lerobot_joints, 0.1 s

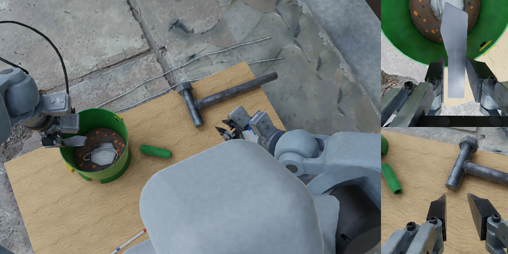R joints -84 20 3 129 62 -17 29, 363 -211 287, 66 24 -71, 35 -94 0, 26. L joints -51 -57 114 -90 -40 12 49, 483 186 335, -1 -8 -100, -93 36 -2, 23. Camera -29 67 1481, 33 -16 -93, -43 -90 0
{"right_j1.pos": -84.3, "right_j2.pos": 19.6, "right_j3.pos": 3.4, "right_j4.pos": 129.2, "right_j5.pos": 61.6, "right_j6.pos": -17.4, "right_j7.pos": 28.5, "right_grip.pos": 26, "left_j1.pos": -50.9, "left_j2.pos": -57.2, "left_j3.pos": 113.5, "left_j4.pos": -90.4, "left_j5.pos": -40.0, "left_j6.pos": 12.2, "left_j7.pos": 48.7, "left_grip.pos": 23}

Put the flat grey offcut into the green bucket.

{"right_j1.pos": -84.3, "right_j2.pos": 19.6, "right_j3.pos": 3.4, "right_j4.pos": 129.2, "right_j5.pos": 61.6, "right_j6.pos": -17.4, "right_j7.pos": 28.5, "right_grip.pos": 25, "left_j1.pos": -48.4, "left_j2.pos": -61.6, "left_j3.pos": 109.1, "left_j4.pos": -91.7, "left_j5.pos": -47.8, "left_j6.pos": 23.6, "left_j7.pos": 45.2, "left_grip.pos": 0}
